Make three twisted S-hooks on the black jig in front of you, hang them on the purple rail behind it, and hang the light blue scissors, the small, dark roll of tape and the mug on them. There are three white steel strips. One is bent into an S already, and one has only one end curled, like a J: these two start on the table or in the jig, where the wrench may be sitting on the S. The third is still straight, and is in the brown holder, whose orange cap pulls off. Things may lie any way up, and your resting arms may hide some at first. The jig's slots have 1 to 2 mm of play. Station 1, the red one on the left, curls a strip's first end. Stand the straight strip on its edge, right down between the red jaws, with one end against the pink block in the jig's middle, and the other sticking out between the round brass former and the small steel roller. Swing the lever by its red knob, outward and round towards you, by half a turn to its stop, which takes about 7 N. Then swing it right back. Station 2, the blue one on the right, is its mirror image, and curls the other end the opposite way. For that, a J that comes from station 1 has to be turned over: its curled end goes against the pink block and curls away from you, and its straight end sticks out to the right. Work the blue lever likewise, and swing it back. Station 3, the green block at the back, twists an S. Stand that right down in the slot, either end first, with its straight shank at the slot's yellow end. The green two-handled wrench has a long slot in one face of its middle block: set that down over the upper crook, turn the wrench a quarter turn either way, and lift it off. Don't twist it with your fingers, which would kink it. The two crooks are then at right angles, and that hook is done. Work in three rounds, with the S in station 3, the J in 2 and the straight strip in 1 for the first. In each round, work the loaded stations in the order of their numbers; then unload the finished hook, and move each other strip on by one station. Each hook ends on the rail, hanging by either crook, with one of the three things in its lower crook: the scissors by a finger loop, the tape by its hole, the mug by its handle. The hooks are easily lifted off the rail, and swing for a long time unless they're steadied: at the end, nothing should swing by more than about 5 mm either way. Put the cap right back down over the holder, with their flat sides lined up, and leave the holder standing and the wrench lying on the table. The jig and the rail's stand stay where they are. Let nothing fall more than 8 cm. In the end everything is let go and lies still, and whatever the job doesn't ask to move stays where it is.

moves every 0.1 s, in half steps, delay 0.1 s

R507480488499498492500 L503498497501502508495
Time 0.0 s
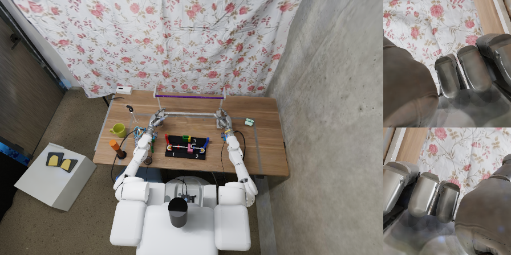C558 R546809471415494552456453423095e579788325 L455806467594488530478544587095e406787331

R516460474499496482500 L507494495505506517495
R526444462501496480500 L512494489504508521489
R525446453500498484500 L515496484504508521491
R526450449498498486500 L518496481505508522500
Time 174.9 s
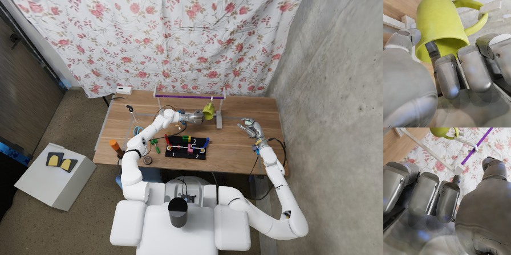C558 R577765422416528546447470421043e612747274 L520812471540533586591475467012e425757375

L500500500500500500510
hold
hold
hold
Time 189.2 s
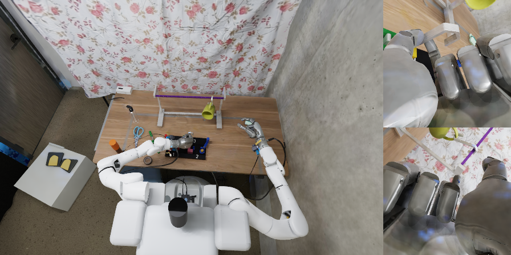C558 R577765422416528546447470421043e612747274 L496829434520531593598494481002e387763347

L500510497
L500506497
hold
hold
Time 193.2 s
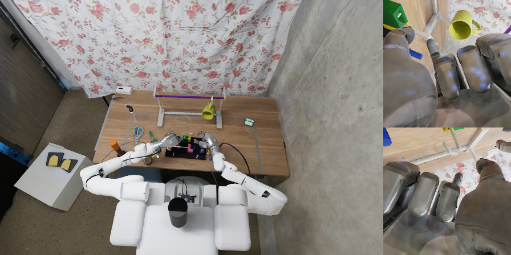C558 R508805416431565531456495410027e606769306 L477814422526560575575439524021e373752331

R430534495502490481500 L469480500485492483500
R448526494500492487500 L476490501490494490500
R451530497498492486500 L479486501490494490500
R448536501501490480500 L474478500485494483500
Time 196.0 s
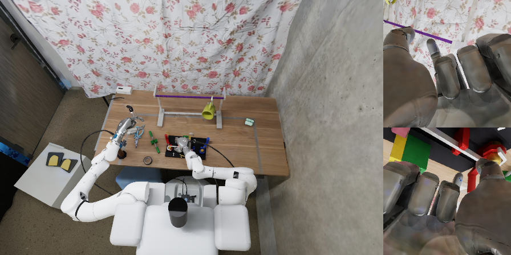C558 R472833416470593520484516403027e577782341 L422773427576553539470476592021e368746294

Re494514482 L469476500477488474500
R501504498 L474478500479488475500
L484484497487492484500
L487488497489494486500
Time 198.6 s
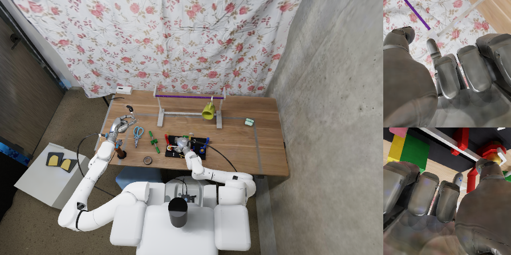C558 R472834416470593520484516403027e575786335 L412765428587528540452530582021e370745283

R493526505498502499500
R495520503
R496512502
R499512502
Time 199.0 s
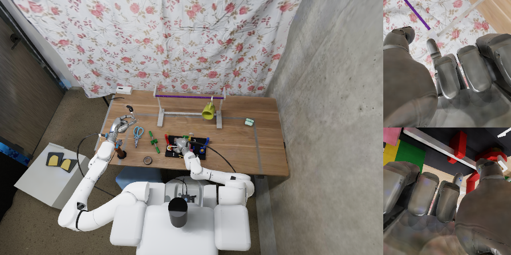C558 R470838417471594520484515403027e572788334 L412765428587528540452530582021e370745283

R496512502
R496514502e490510487
R496514502e490510487
R499514502
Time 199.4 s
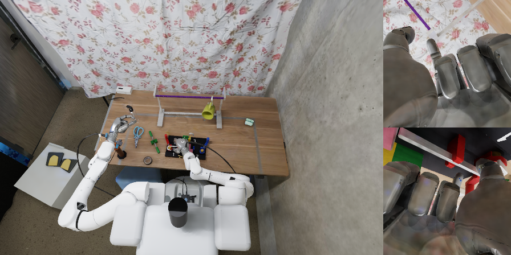C558 R469841418471594520484516403027e571789333 L412765428587528540452530582021e370745283

R500508503498500499474
R499500502498500499474
hold
hold
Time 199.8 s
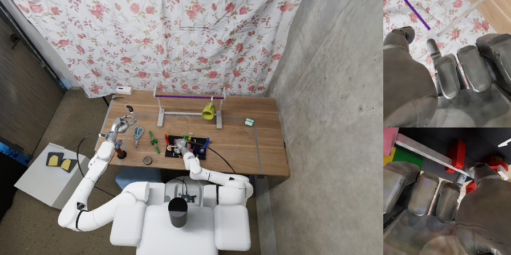C558 R470842418471594519484515402002e570789333 L412765428587528540452530582021e370745283

hold
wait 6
R500472500 L500514503494506498500
R498444499 L501528506487512494500
R497438500513488503500 L508546509479516491500
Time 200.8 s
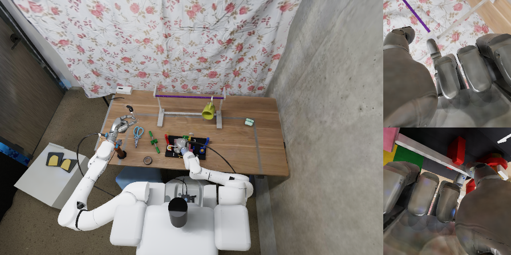C558 R470839418472594518484514402002e571788333 L412766428589528537455533583021e369745285

R500450497523478503500 L518558512474520487500
R512468492526476500500 L532562511473520486500
R508470486526474500500 L541560510473520489500
R506482489517482501500 L532540505482514493500
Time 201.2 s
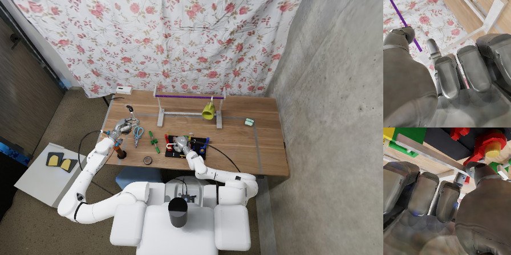C558 R469829417467590528498529404002e580784333 L417777430595523520471552580021e367743294

R507484488516484500500 L536536503484512495500e500506536
R507476485520480501500 L551540500480516489500e500508544
R510478488518482499500 L548532501482514491500
R510478488518484499500 L550528502485514493500
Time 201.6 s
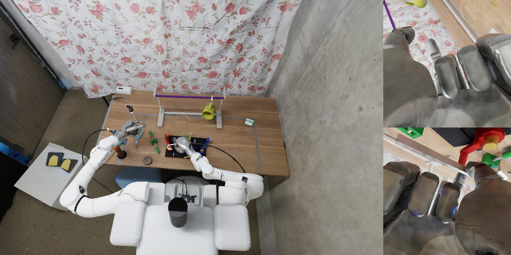C558 R471825414462586535510541409002e588780331 L425785430598519507483564575021e367742302

R508472486522480502500 L560530499482516491500
R508476486520482501500 L559532496481516492500e506520543
R513478487518482499500 L558528495482516493500e510536536
R511476483521480499500 L570514500483514489500
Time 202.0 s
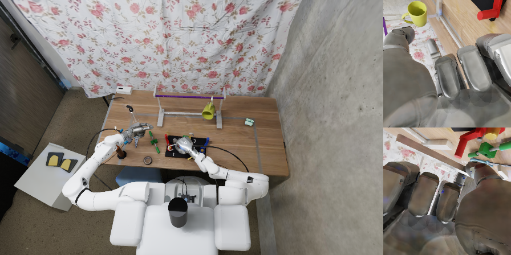C558 R472819411456580541521553418002e594775330 L436792428599513494494574566021e367742312

R513476487521482499500 L567508500485514490500
R510478488518482499500 L568510496483516489500e520552536
R513478487521480499500 L572510494482516488500e527564537
R513480490520482501500 L567502497484514487500
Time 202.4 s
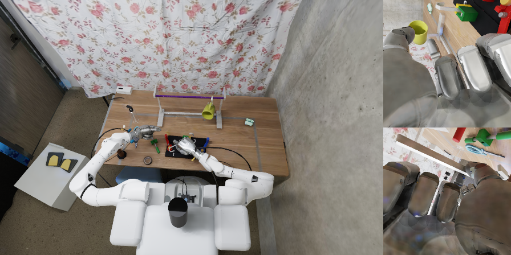C558 R473814407450574545532564431002e599770330 L449796426598504483506583555021e370749319

R514482489520482501500 L566500494484516487500
R513482487522480498500 L569506491482518488500
R512486492518484497500 L559506491485514490500
R513484493521480499500 L559502491483516489500
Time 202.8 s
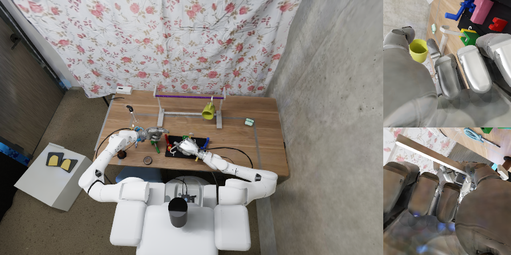C558 R475809404443567548540574446002e602766331 L461798424596493472519588543021e375757327

R512482489524476502500 L561506485477518487500
R513492500517486498500 L549504491482512491500
R510494500517486498500 L539502493485512490500
R507492495520480501500 L537504489482516491500
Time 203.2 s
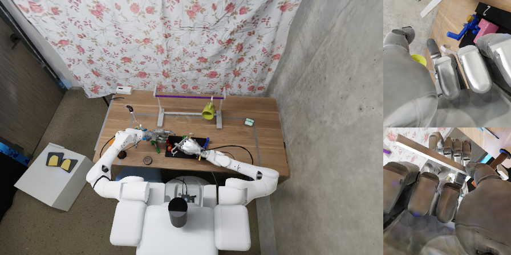C558 R476806402436559549546580463002e603763333 L471799421592482464529591528021e380762335

R508494499517484501500 L537508489483514492500
R507498503514488498500 L532504492485514490500
R506500502511490499500 L526506493483514492500
R505500504508492499500 L521508496485512493500
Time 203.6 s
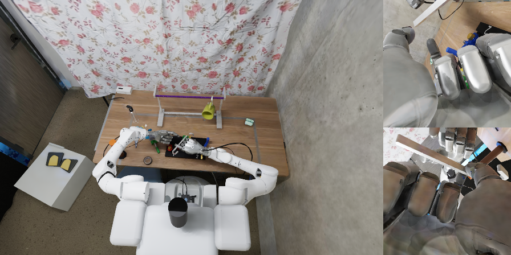C558 R477804401430554548549584478002e602763336 L477800418586471458537592513021e385764342

R503500503506494499500 L517504498489508494500
Re495508496 L515508497485510493500
Re498510493 L514510496482514491500
R503504503 L514510498482514491500
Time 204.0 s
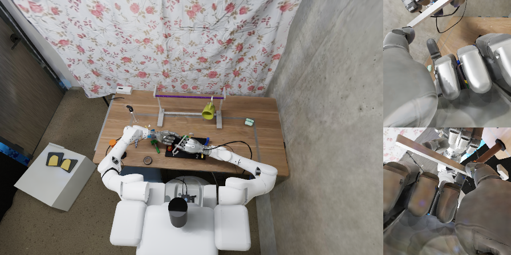C558 R477804401429552547550585483002e601763337 L480802417580462455543590500021e390765348

R503506503 L510508503483512492500
R502504501 L509508505485512493500
L506506505493508497500
L505502504
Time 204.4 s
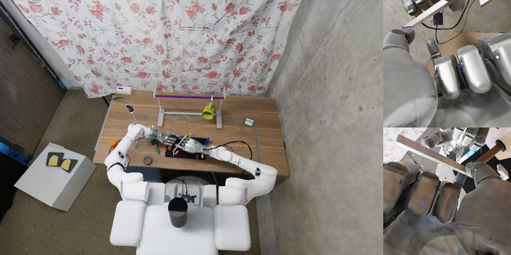C558 R477804401429552547550585482002e601763336 L481803417574452453548587487021e397765356

hold
hold
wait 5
L511492493
L518486487500498500500
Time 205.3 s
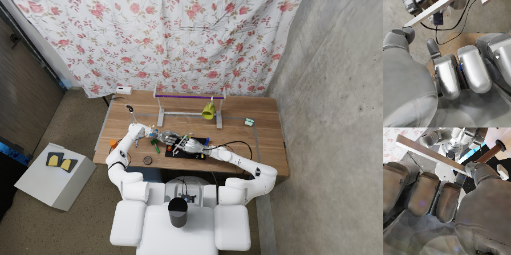C558 R477804401429552547550585482002e601764336 L482803417573452452548587486021e398765357

L521482484
L519486482500498500500
L521486481
L521486481501498498500
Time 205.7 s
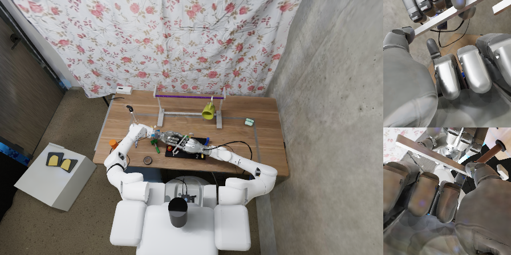C558 R477804401429552547550585482002e601764336 L487799415574452453548587487021e396766354

L513492487500498500477
L502500494500498500477
L497502497
hold
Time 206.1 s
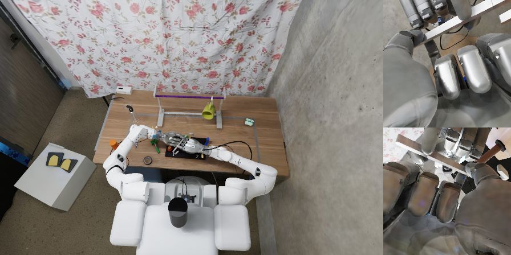C558 R477804401429552547550585482002e601764336 L489798413574452453549587488002e395767352

hold
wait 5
R502500501502502501524
R502500501502502501524
R500502500500500500513
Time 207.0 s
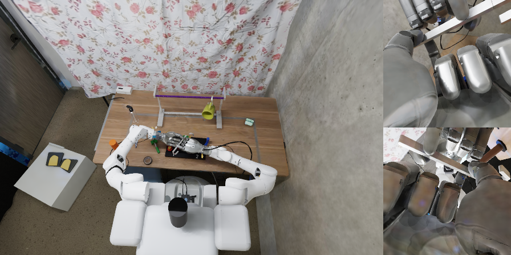C558 R477804401429552548550585482014e601764336 L488798412574452454549587488002e395767352

hold
hold
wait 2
R518486487
R539472475
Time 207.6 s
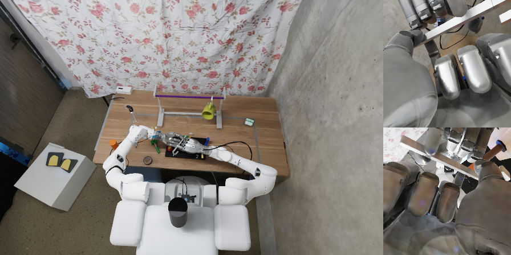C558 R478804401429552547550585483021e602763335 L488798412575452454549587488002e394767352

R550456476495502503500 L502500501507502503500
R547448484488504508500 L504502501517502508500
R544446502482508513500 L509502502526502513500
R541448515478512518500 L510500500529504515500
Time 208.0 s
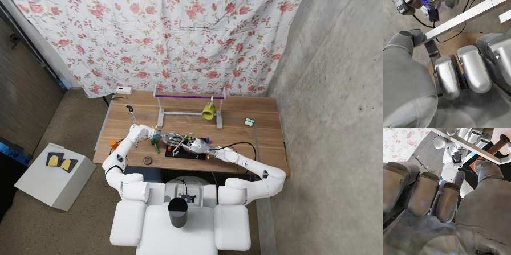C558 R487795398428552546546585476021e609756330 L489799413576459450545589495002e394766351

R530462514484508513500 L507500498522502510500
R533466514483508512500 L508500499522502510500
R542458521477510515500 L513506500526502513500
R541464520482510513500e512486476 L514504498522502510500
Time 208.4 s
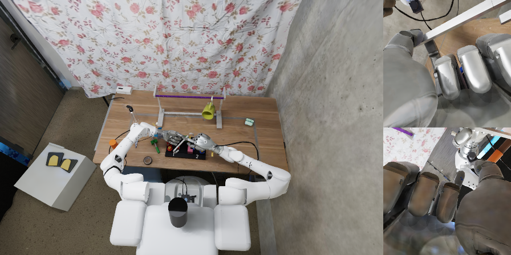C558 R495787402426550545534585460021e612751326 L491800413578476442536593510002e392765351

R541466520484508513500e510488478 L515504497522504510500
R548464520480510515500 L517508498524504514500
R548468523482510513500 L517506498521502512500
R548468520482508513500 L520504498522502510500
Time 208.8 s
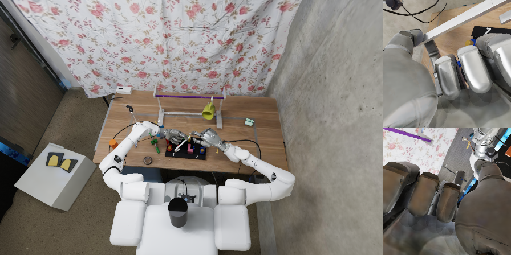C558 R504779407424549543522582447021e614746323 L495801413578492438529593525002e391765350

R552466521479510514500 L522510498526504513500
R552468524482510513500 L522508495524504512500
R549470522482508513500e508480481 L525508494524504512500
R555470524480510515500 L525510497526504513500
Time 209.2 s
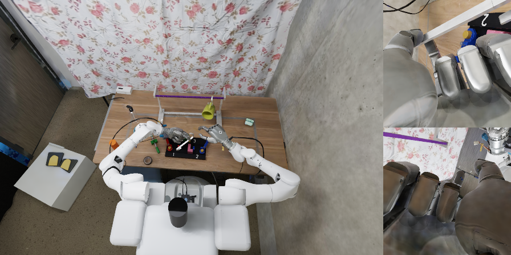C558 R515773412422547542510575435021e617740319 L499803413577510437521589540002e391765350

R558476524483510512500 L527510496522504510500
R558480521480510512500 L529508495522504510500
R561478523479510514500 L531510497526504513500
R555484518482510513500 L529510495524504512500
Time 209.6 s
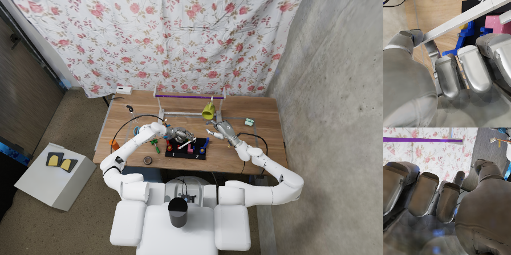C558 R526766417420544541497565424021e618737315 L504806413574528439514583555002e392765350

R557486518480510512500 L529510495522504510500
R563486517477510515500 L531514497526502513500
R557488515482510513500 L529512495522502510500
R556492514480510512500 L533512491522504510500
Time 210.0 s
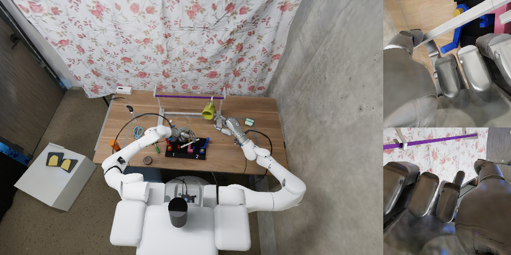C558 R538762422418541541485553417021e618736309 L509809413570544444508573568002e393767351

R563490515476510514500 L534518496527504514500
R552492511481510511500e500518459 L531512494521504512500
R554496510479510514500e497538446 L532514492524506512500
R564490513475512521500 L535520498531504515500
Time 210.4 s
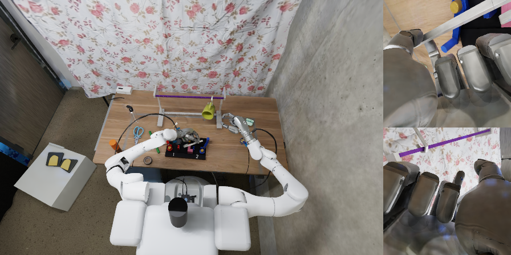C558 R549760425418539541474538411021e618737302 L515812413564560452503560580002e396768352

R544486510484510513500 L529514493520504511500
R543494507483510512500e492534455 L531518487520506511500
R553496504475512518500e489538447 L530524501531504515500
R562492503474516523500 L539530490535506518500
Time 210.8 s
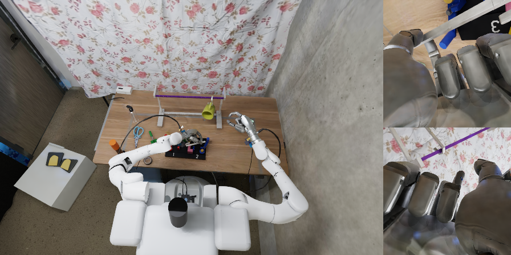C558 R560760427417536541463520409021e617743293 L520816414557574464500544590002e401770355

R552492499474514520500 L540532486533506519500
R546508491471512520500 L534534489533506519500
R541512487471514520500 L533534491535506518500
R530518478471514520500e489504453 L525538492533506519500
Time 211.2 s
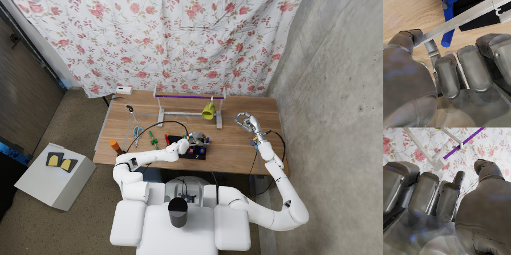C558 R572760427416532544452495412021e615745284 L527822414546587483498519598002e408772357

R521520474472512521500e489504453 L522542489533506519500
R510518475478510518500 L516542493533504519500
R504516480483508512500 L512540492530504517500
R498508486492504507500 L509526492517504511500
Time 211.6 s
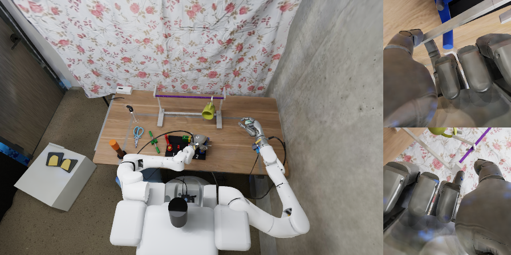C558 R577765423416529546447472420021e613745276 L530829413534594505500495600002e415774358

R498502493 L504522495506502505500
L499516504
L497518503
L498518499
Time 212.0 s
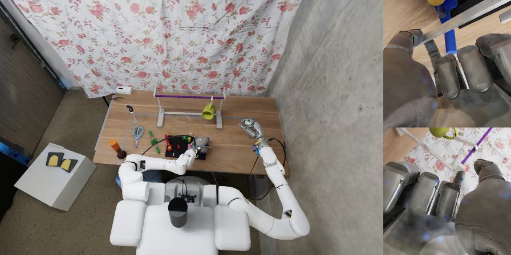C558 R577765422416528547446470421021e613745275 L531833413531595510501489599002e417776358

L500516500
L500516500e503514484
L500516500e504516483
L500514497
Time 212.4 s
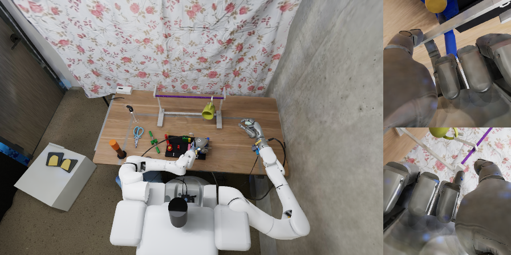C558 R577765422416528547446470421021e613745275 L531836413531595510502489599002e418777356

L498506499
hold
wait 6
L500506500502500501500
L500512503502500504500
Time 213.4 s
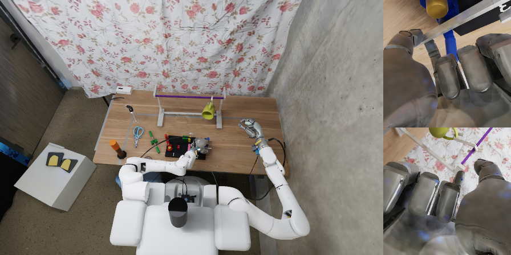C558 R577765422416528547446470421021e613745274 L531837413531595510501489599002e418778355

L500516500
L500514500
L500512503
L500514500
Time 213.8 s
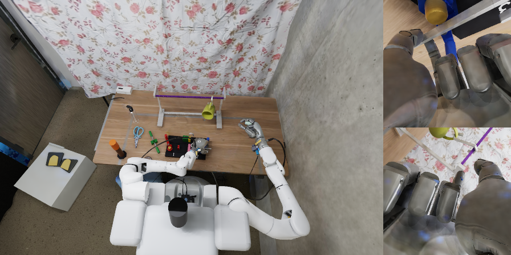C558 R577765422416528547446470421021e613745274 L531840413529595510502489599002e419779355

L497512500
L494510501
L494506501
L496504502
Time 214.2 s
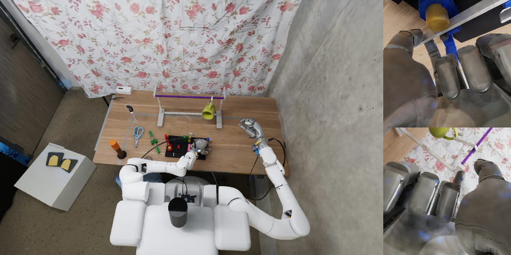C558 R577765422416528547446470421021e613745274 L531842413529595510502489599002e419779354

hold
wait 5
L499500502500500500524
L499500502500500500524
L499500502500500500515
